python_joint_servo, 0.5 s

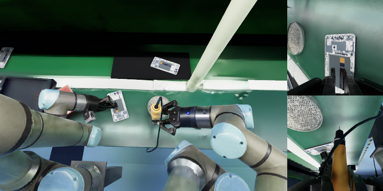R joints 52 -130 151 -74 -43 -134, 252 -37 183, 13 83 -55, -99 15 0, 31. L joints 78 -74 156 -197 -124 -40, 345 170 63, 22 -61 -76, -26 71 -65, 13. Camera 77 2 783, 41 2 -91, 3 -100 -1
right.servo_j([0.914, -2.276, 2.633, -1.299, -0.743, -2.342])
right.gripper.move(0.031)
left.servo_j([1.354, -1.286, 2.718, -3.446, -2.156, -0.690])
left.gripper.move(0.013)

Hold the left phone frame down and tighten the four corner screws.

right.gripper.move(0.000)
left.servo_j([1.071, -1.622, 2.601, -2.812, -1.792, -0.857])
left.gripper.move(0.086)
